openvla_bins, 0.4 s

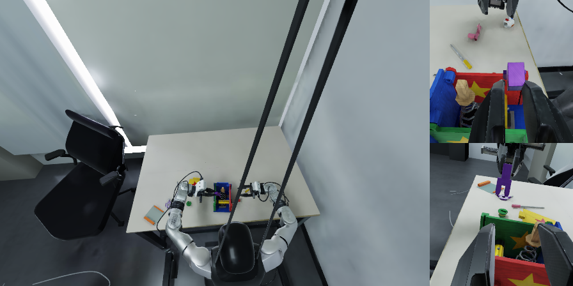R 139 273 957, -100 9 4, -6 -86 51, 29. L -3 278 943, 95 21 22, -1 75 -66, 11. Camera 1094, -2 -65 -76

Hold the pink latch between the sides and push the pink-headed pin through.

146 129 133 179 166 83 88 113 153 165 138 82 177 0
